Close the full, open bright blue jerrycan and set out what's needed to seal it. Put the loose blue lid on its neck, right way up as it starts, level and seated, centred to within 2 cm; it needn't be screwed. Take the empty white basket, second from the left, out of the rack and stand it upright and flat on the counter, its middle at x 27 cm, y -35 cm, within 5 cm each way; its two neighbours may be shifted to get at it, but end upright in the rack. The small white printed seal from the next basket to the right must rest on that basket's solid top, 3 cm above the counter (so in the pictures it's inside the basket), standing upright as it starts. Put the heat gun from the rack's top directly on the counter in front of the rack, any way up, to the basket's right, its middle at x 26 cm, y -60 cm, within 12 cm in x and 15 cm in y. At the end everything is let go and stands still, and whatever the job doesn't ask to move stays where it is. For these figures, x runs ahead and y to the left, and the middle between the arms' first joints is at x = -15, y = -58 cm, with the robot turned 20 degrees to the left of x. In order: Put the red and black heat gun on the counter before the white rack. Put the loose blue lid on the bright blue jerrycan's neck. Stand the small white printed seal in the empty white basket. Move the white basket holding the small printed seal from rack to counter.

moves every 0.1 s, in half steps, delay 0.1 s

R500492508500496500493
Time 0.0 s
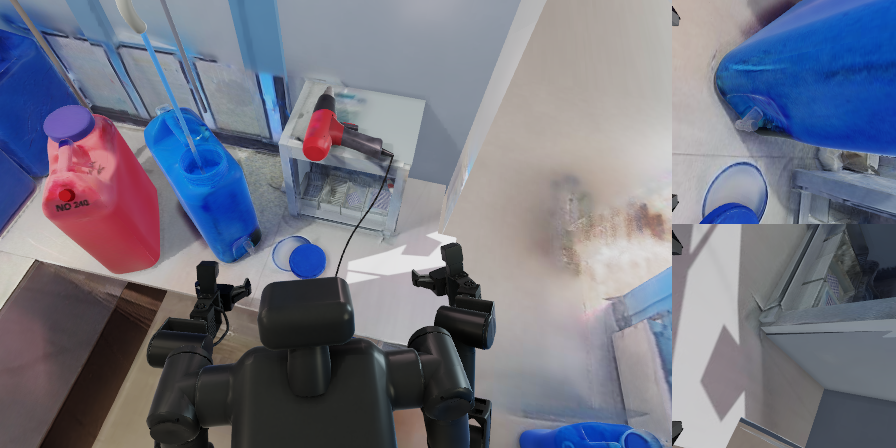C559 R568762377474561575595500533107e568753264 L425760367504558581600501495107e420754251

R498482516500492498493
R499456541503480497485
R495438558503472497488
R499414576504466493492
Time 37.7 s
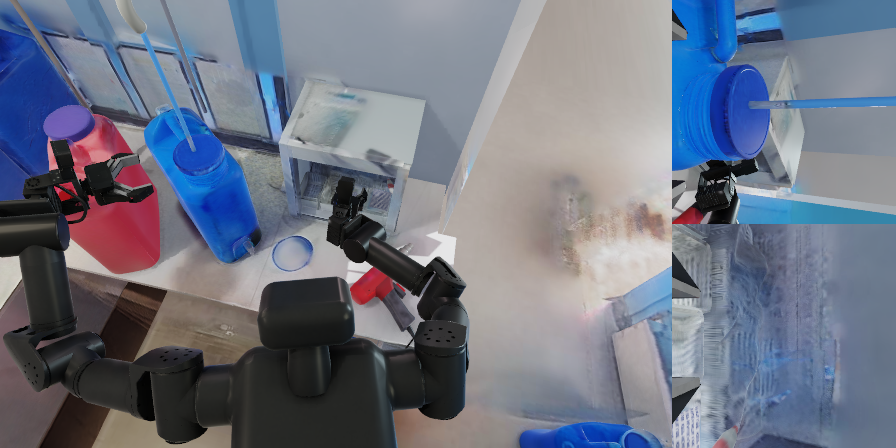C559 R516765448525536590596500473060e564733338 L394681399583522551552501415095e365706299

R503506505
R501502502500500500472
R500500500500500500472
R502500500502500500481
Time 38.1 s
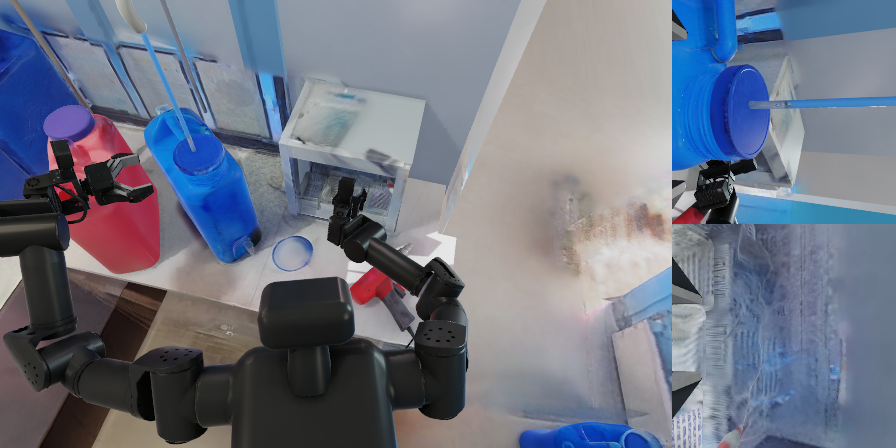C559 R517765448525536590596500473045e564733338 L394681399583522551552501415095e365706299

R502500500502500500488
R502502500500500500488
R502500500498500500488
R500490492
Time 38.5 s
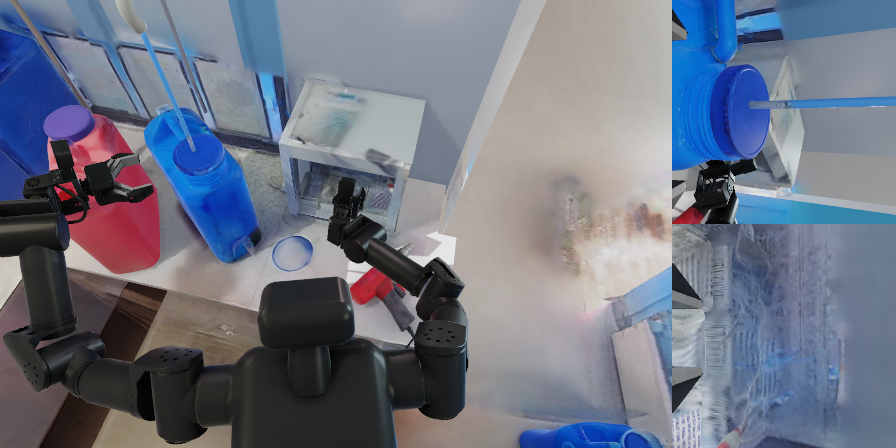C559 R516765448525536590596500473045e564733338 L394681399583522551552501415095e365706299

R498480483
R494474480
R494478480
R499488487
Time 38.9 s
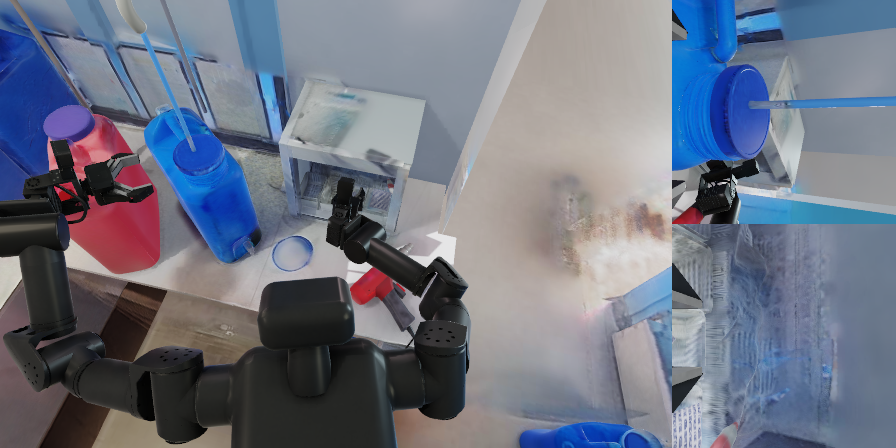C559 R515761444525536590596500473045e566733338 L394681399583522551552501415095e365706299

R501496496
hold
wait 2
R491500502
R478500505
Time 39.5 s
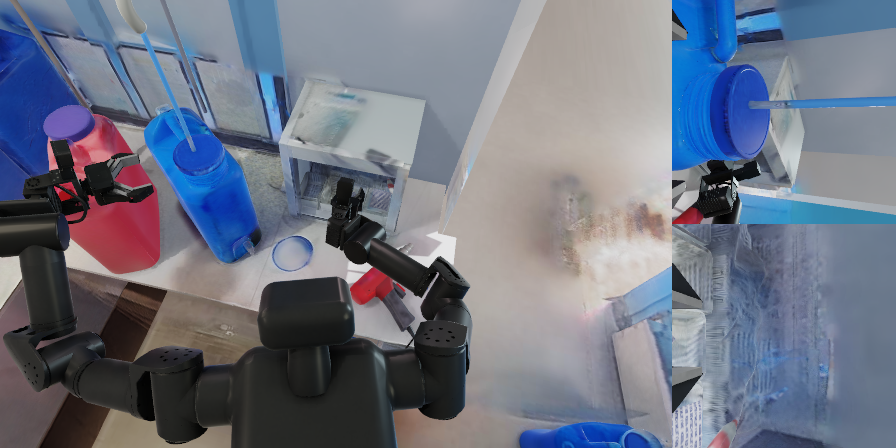C559 R514761444525537590596500473045e563733338 L394681399583522551552501415095e365706299

R450498511
R431498515
R433502515
R447508514
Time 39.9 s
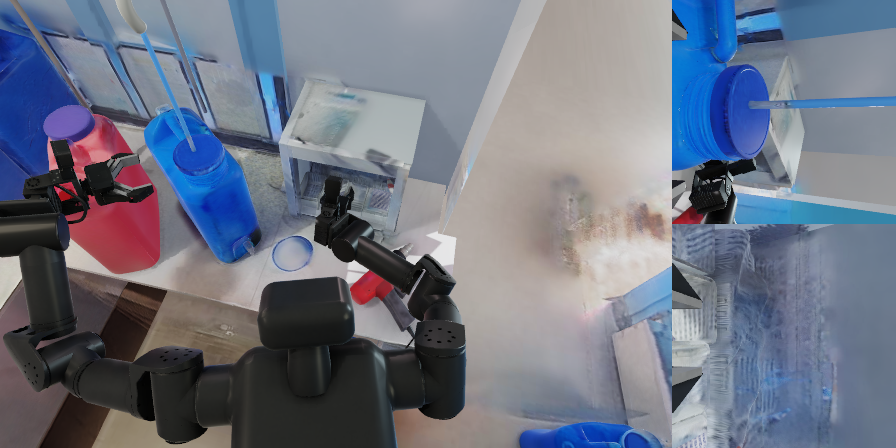C559 R503762447525537590596500473045e555733340 L394681399583522551552501415095e365706299

R474532514
R488550516
R502552511
R503544505
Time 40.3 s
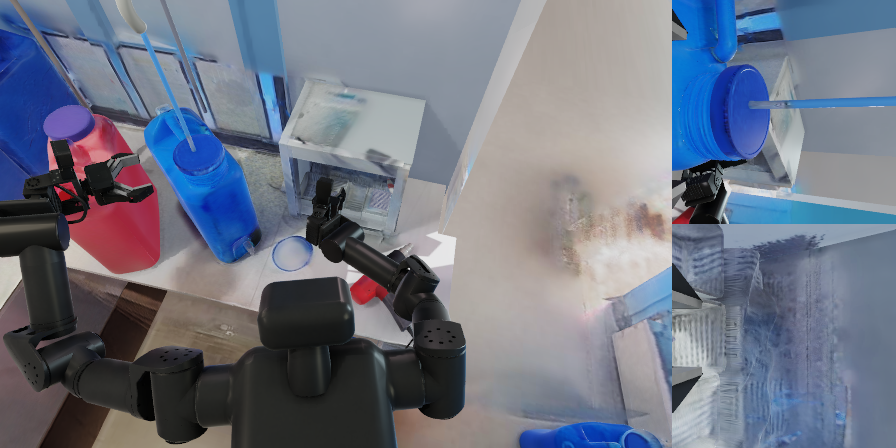C559 R500769449525536590596500473045e548733341 L394681399583522551552501415095e365706299

R501530502
R500522500
R498512500
R500506500
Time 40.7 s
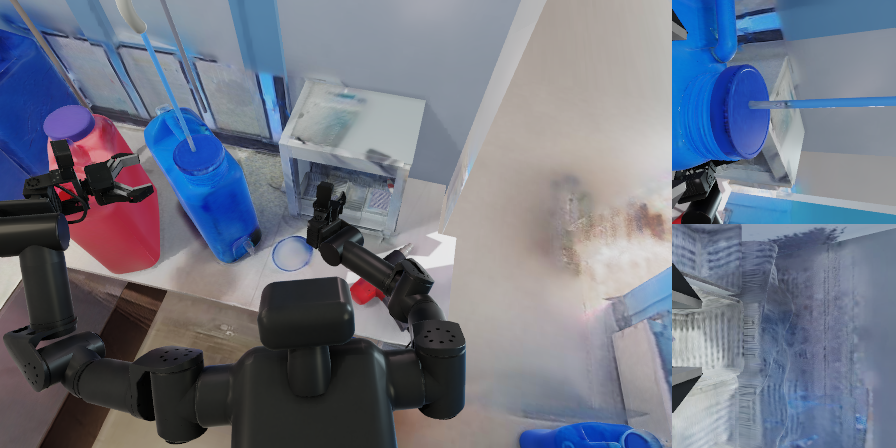C559 R501773450525537590596500473045e546734340 L394681399583522551552501415095e365706299

R500504500502500499514
R500502500502500499512
R499502498500500500510
hold
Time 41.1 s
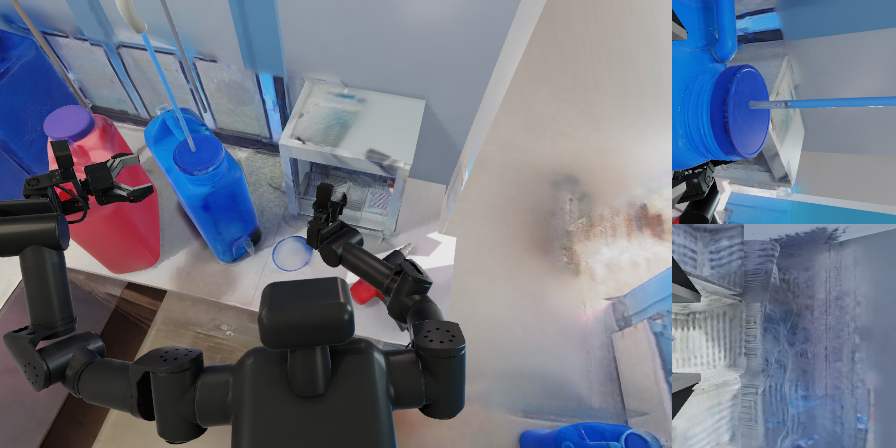C559 R501773450525536590596500473055e546734340 L394681399583522551552501415095e365706299

hold
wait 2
R498496489494500501500
R497492479487500503500
R491478461478500507509
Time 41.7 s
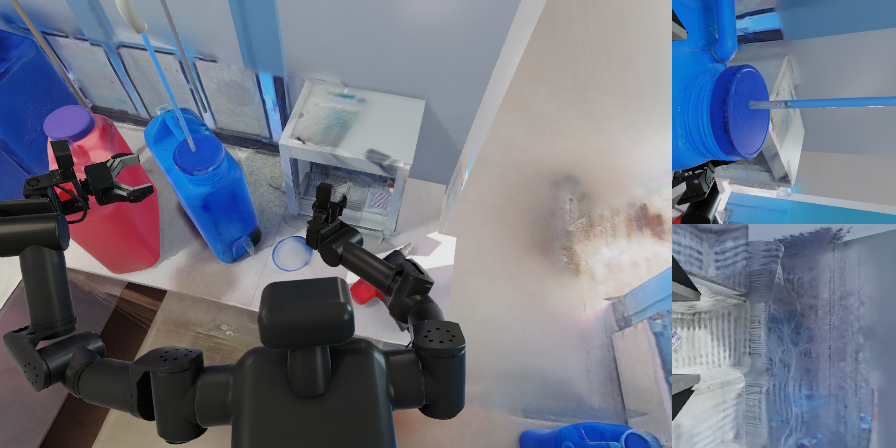C559 R500773447525540588596500473055e548734340 L394681399583522551552501415095e365706299

R488470444467500511509
R488478446466498513516e535488508
R492492453469500511511
R501526467469502509524
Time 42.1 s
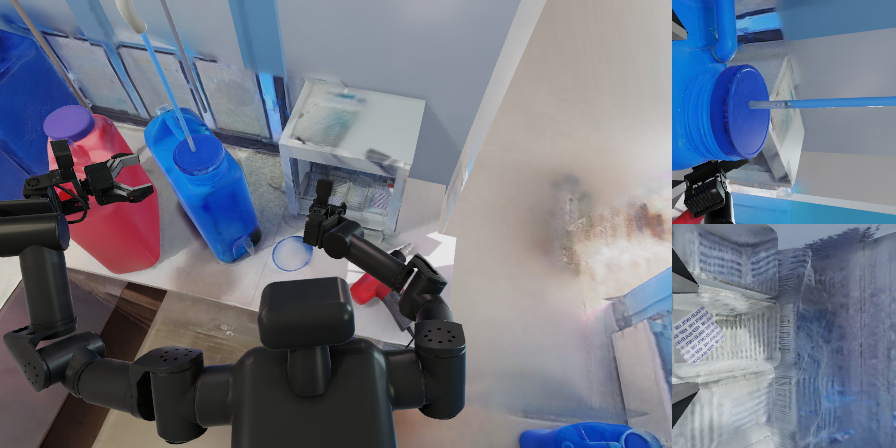C559 R499772436522563574596499472072e553733340 L394681399583522551552501415095e365706299

R501550478471502510518
R506554485476502507520
R503544488483502504511
R503522497491502502506
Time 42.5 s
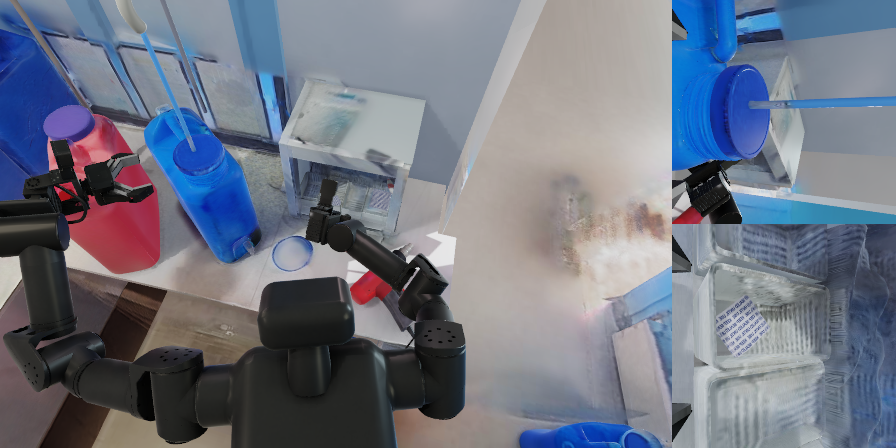C559 R499781432519576562596500471096e553733341 L394681399583522551552501415095e365706299

R500508500
hold
hold
hold
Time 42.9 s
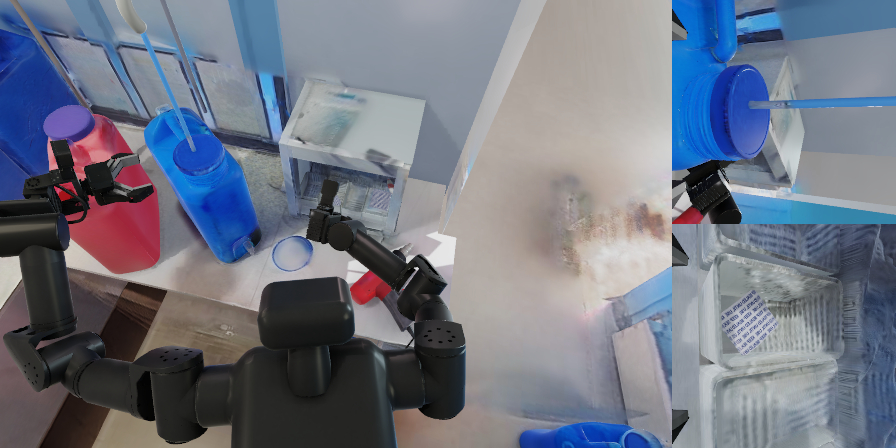C559 R499782432519577561596500471097e552733341 L394681399583522551552501415095e365706299

R502504511
R503508521502502500500
R509508531
R508506535500504500500
R512504538
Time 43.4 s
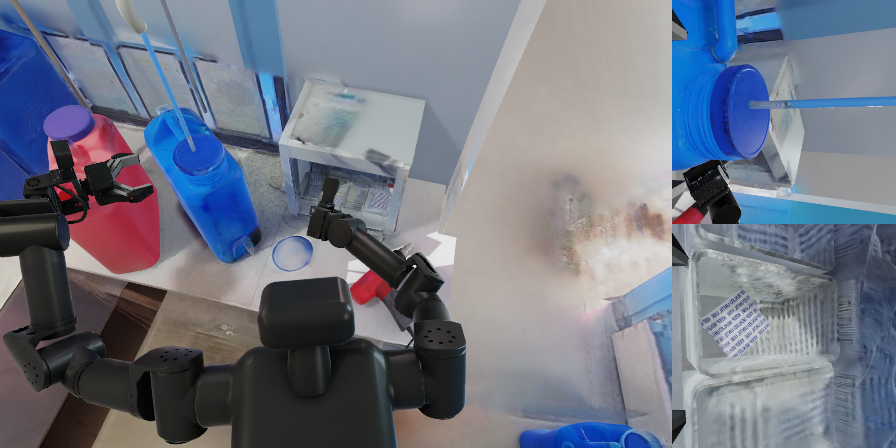C559 R500783438519577561595501469098e549730343 L394681399583522551552501415095e365706299

R510504535
R511506531
R510510527
R501508515502500499488
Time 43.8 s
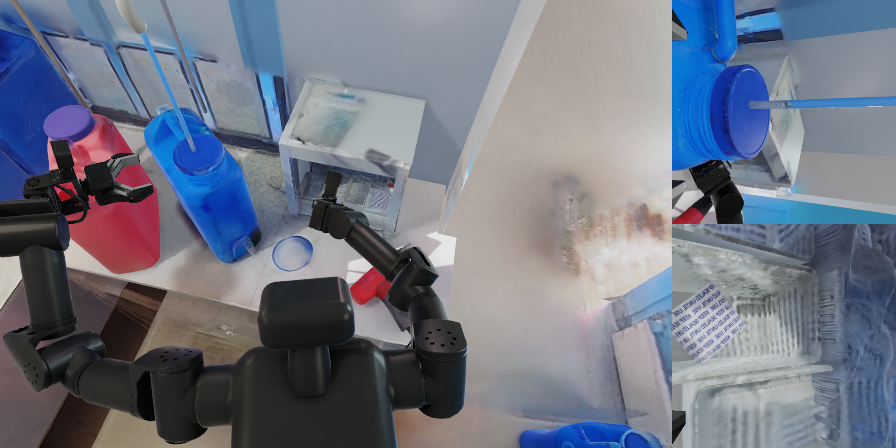C559 R502785444520577561595500469097e546727345 L394681399583522551552501415095e365706299

R495512503500500498488e496490507
R491510496500498500477e501492506
R496502499503498497484
R499500498500500498487
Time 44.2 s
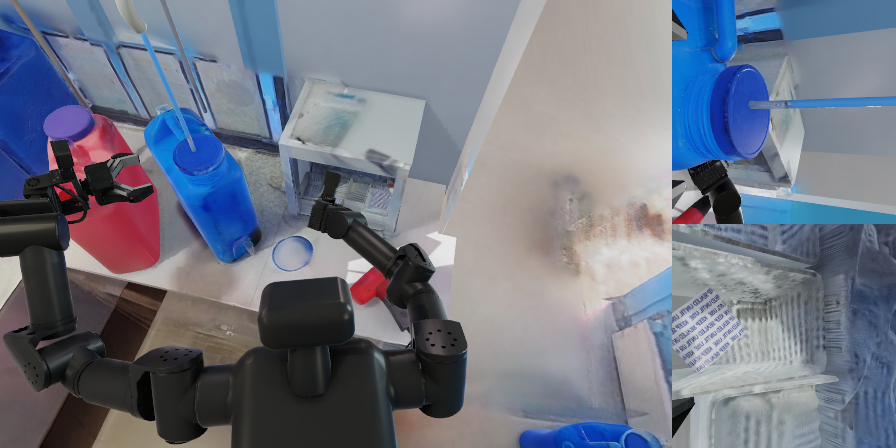C559 R501787443520577561595500469074e545726346 L394681399583522551552501415095e365706299

R499500498500500500495
R498500500500500500481
R498500500500500500483
R500502500500500500487
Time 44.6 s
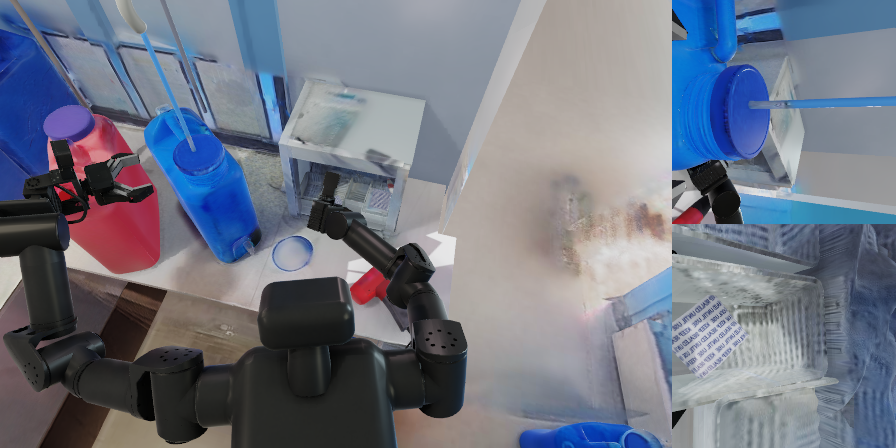C559 R500787443520577561595500469068e545726346 L394681399583522551552501415095e365706299

R500502500500500500487
R500502500500500500487
R500488500
R500476500
R500454500
R501438502
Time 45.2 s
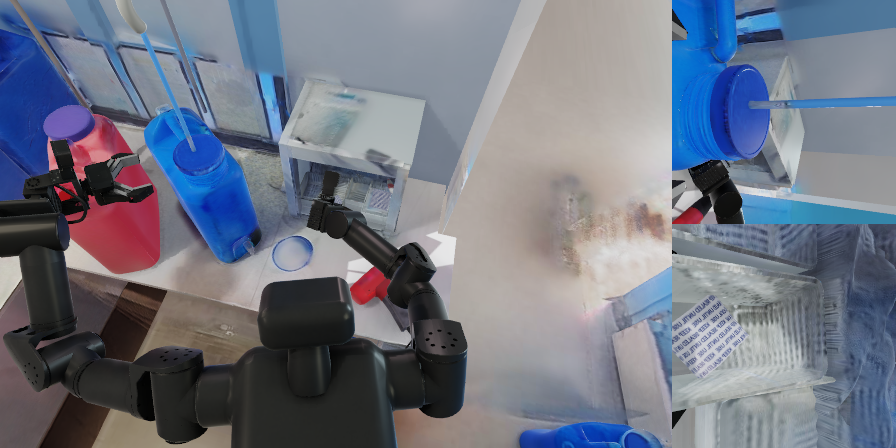C559 R500783442520577560595499469068e546725347 L394681399583522551552501415095e365706299

R501442506
R501456506e515478514
R499476504e512484511
R503486505
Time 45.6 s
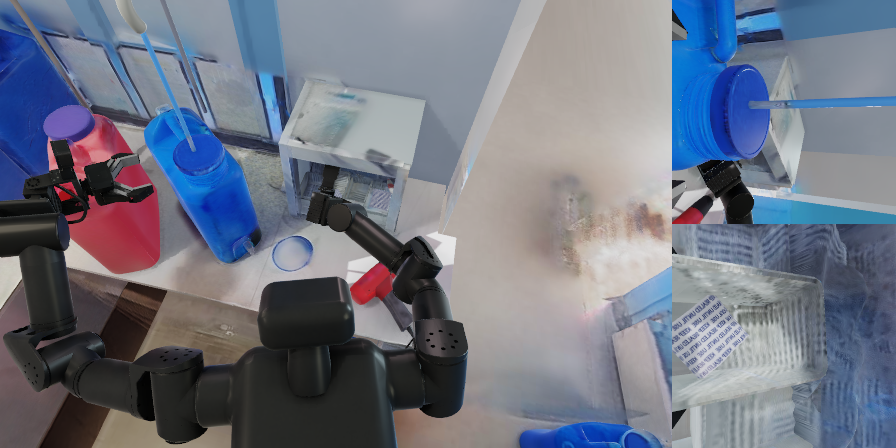C559 R500775443519577561595500469068e549723348 L394681399583522551552501415095e365706299

R501496502
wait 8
R494498488500498500490
R491498477500494500490
R477502447500486500490
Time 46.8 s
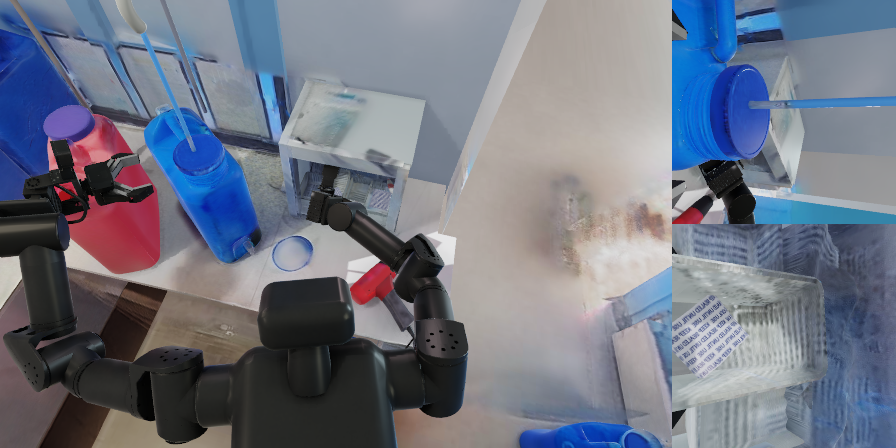C559 R499773441519576562596500471068e552724348 L394681399583522551552501415095e365706299

R469506423500480500490
R457510404498476500490
R455510395498474500490
R453508393498472501490
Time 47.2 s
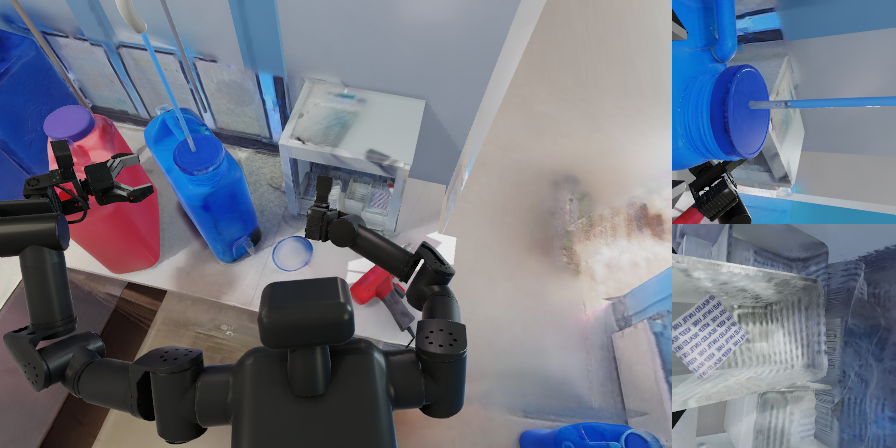C559 R492773425509576564599500486068e559729343 L394681399583522551552501415095e365706299

R456506391498472501490
R452512398498472500490
R446518405498472500490
R443528421500474500490
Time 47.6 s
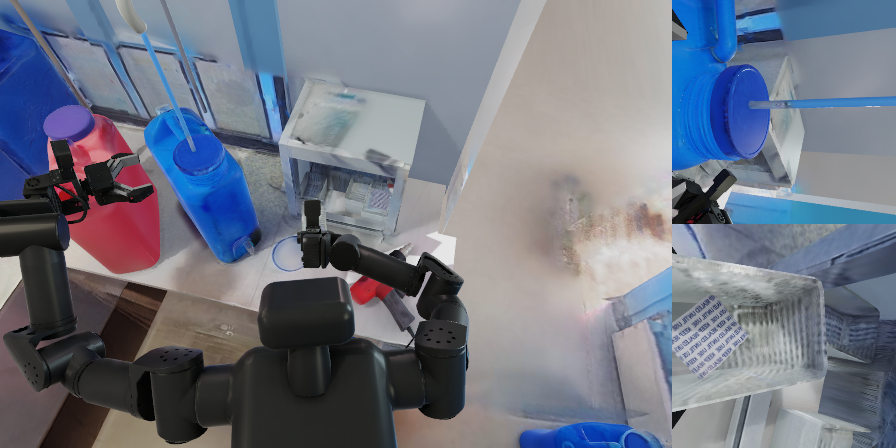C559 R481776404495576564600500507068e563734338 L394681399583522551552501415095e365706299

R438534432500474500490e482526479
R438538440498476500490e475524482
R439536445498480501490
R460530462498486500490
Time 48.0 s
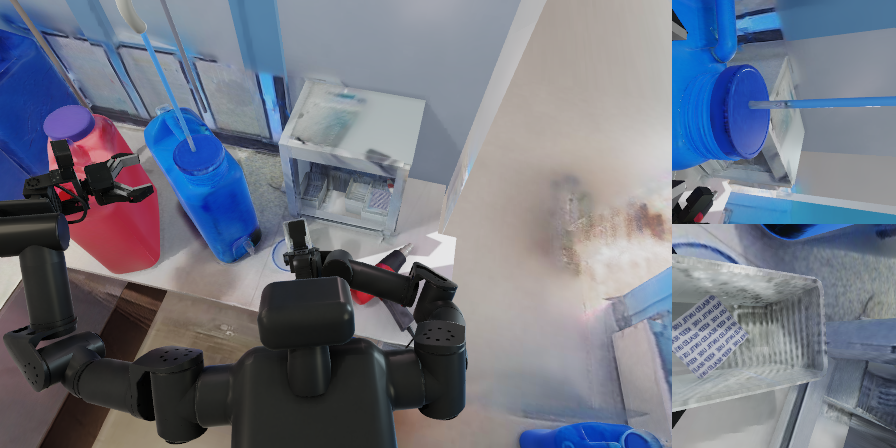C559 R470782393486576563598500522068e561737335 L394681399583522551552501415095e365706299

R477526476498490500490
R492520490
R497520493
R499514496
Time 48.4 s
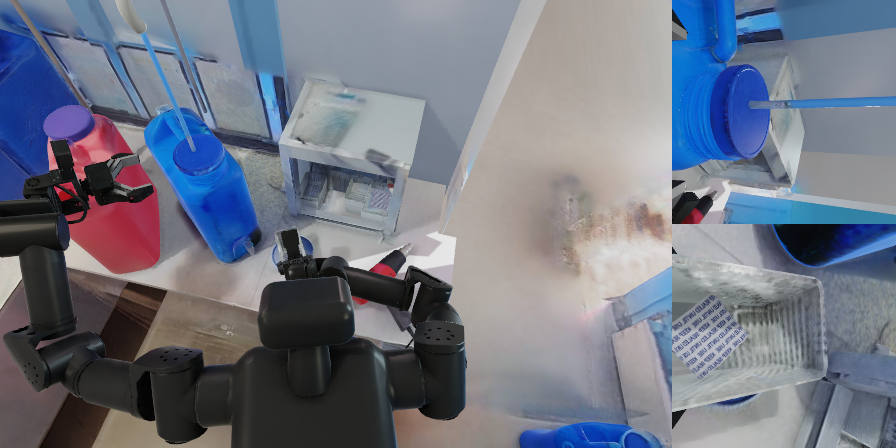C559 R468786391484577562597500525068e559738335 L394681399583522551552501415095e365706299

R499508498
R497504497500500500521
R497502497500500500521
R497502497500500500517
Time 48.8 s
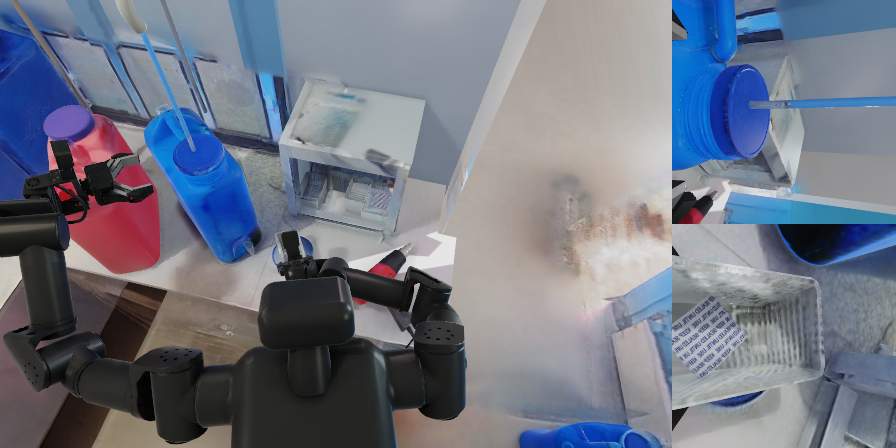C559 R468786391484576562597500525083e559738334 L394681399583522551552501415095e365706299

R499504498500500500505
R499504496
R499504496
R499502496
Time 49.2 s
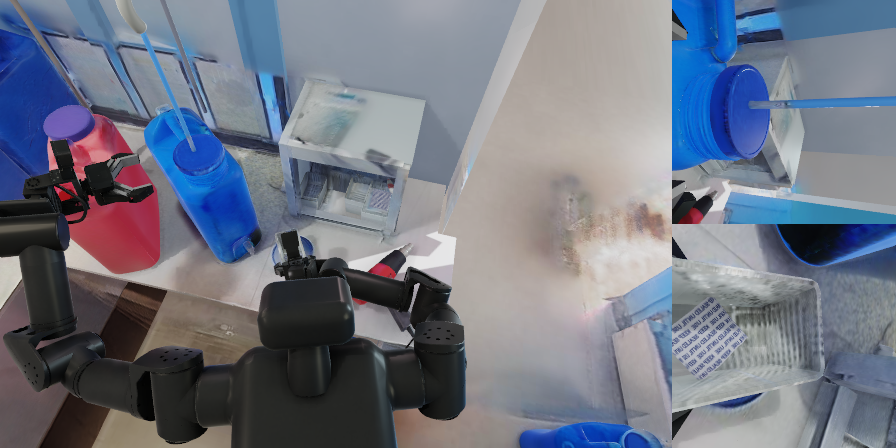C559 R468786391484576563597500525087e560738334 L394681399583522551552501415095e365706299

R503492488
R505482479
R510454459502498500500
R515432444504498501500
R518418442511494505500
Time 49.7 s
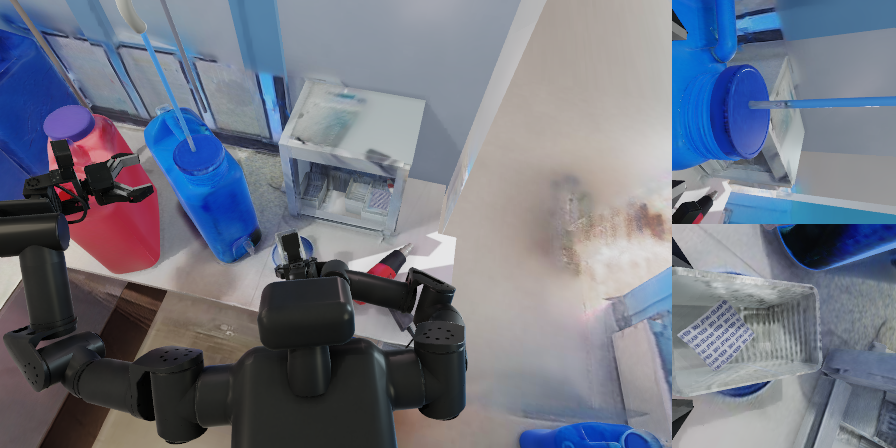C559 R470777385484575564597499525087e563738333 L394681399583522551552501415095e365706299

R522416448519490508500
R519438463517492506500
R512462474510496502500
R506486485
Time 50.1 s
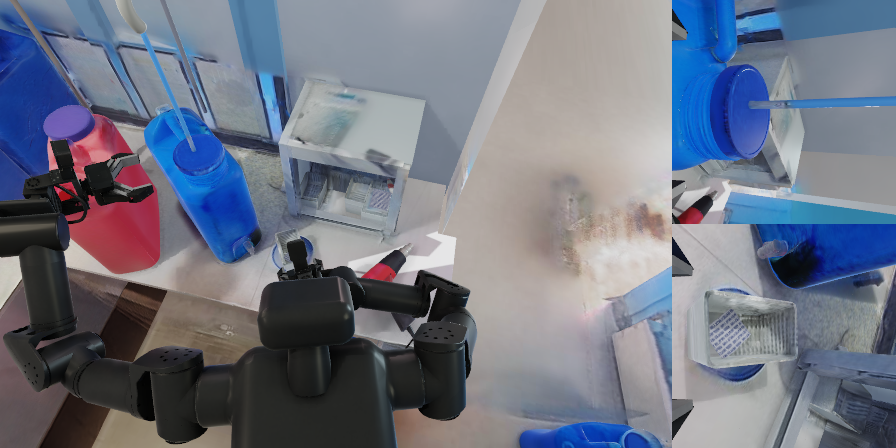C559 R474764377478567571596500529087e570738331 L394681399583522551552501415095e365706299

R501496494
R501502496
Re500508492
hold
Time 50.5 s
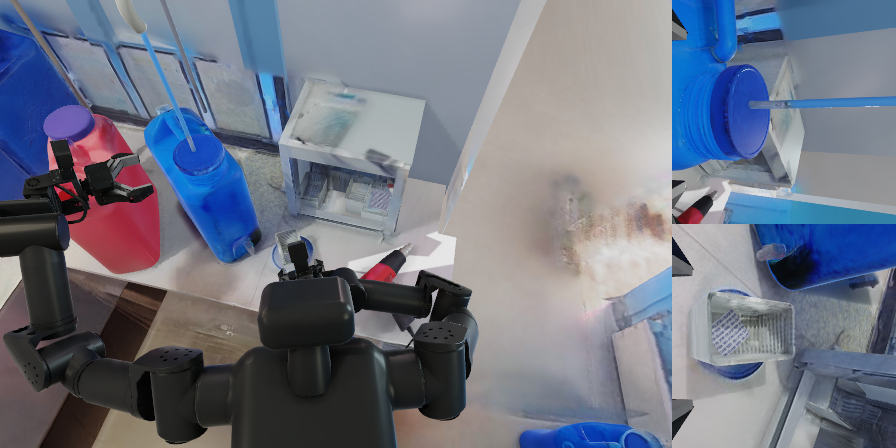C559 R474764377478567571596499529087e570738331 L394681399583522551552501415095e365706299

hold
hold
hold
hold
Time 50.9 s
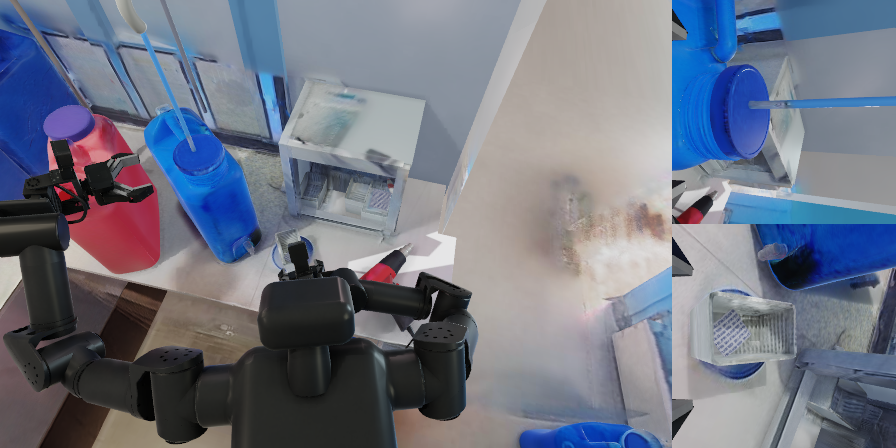C559 R474764377478567571596500529087e570738330 L394681399583522551552501415095e365706299

hold
hold
hold
hold
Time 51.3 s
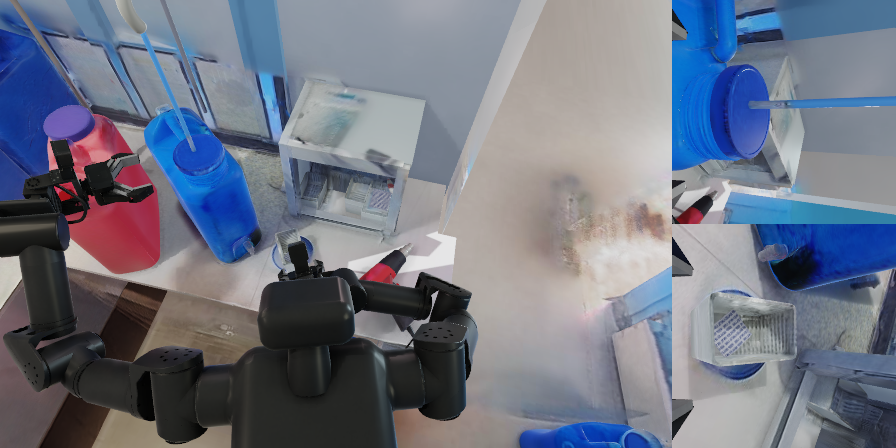C559 R474764376478567571596500529087e570738330 L394681399583522551552501415095e365706299

hold
hold
hold
hold
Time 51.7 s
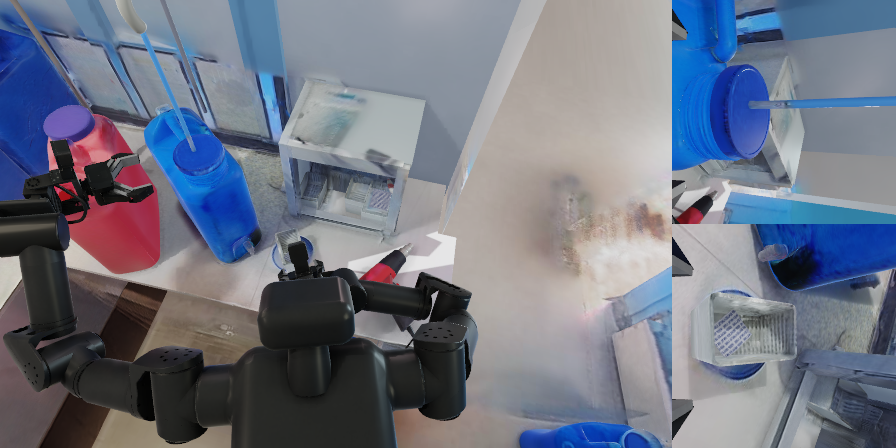C559 R474764376478567571596500530087e570738330 L394681399583522551552501415095e365706299

hold
hold
hold
hold
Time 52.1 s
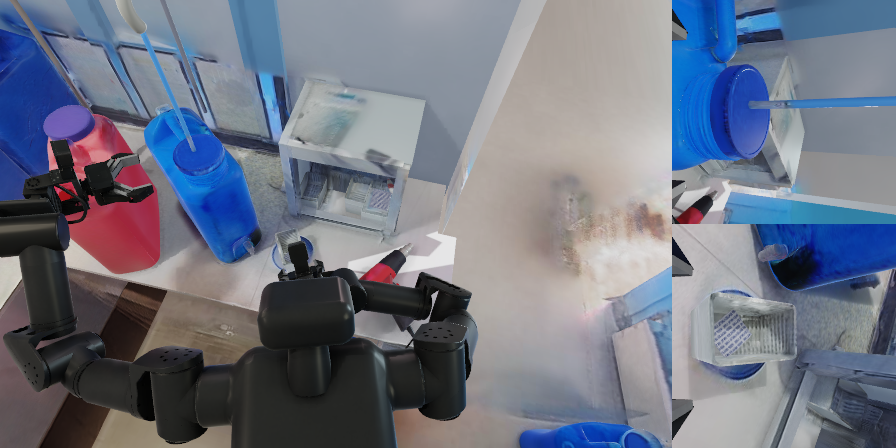C559 R474764376478567571596500530087e570738330 L394681399583522551552501415095e365706299

done
